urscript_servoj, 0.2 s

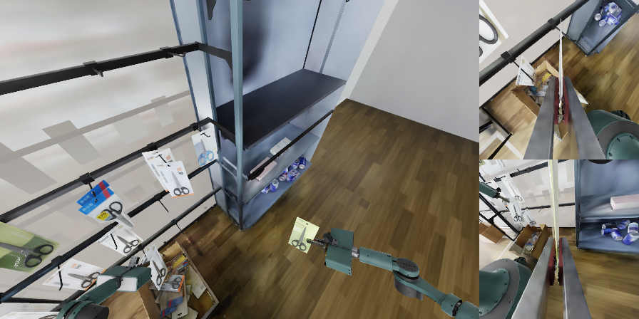R joints 120 -55 46 70 -52 33 -99, 516 -288 667, 41 78 -46, 82 -54 -20, 2. L joints -73 -90 101 -117 4 44 -7, 447 399 580, 53 -13 -83, -6 -99 12, 2. Base. Camera 303 0 1383, 68 0 -73, 0 -100 0
servoj([2.0905, -0.9593, 0.8074, 1.2190, -0.8998, 0.5832, -1.7289]) # right
rq_move(250) # right
servoj([-1.2672, -1.5626, 1.7591, -2.0504, 0.0646, 0.7740, -0.1221]) # left
rq_move(250) # left
set_base([0.000, 0.000, 0.0000])

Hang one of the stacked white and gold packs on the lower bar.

rq_move(255) # right
servoj([-1.2908, -1.5208, 1.7483, -1.8746, 0.0155, 0.6143, -0.1176]) # left
rq_move(255) # left
set_base([0.000, 0.000, 0.0005])
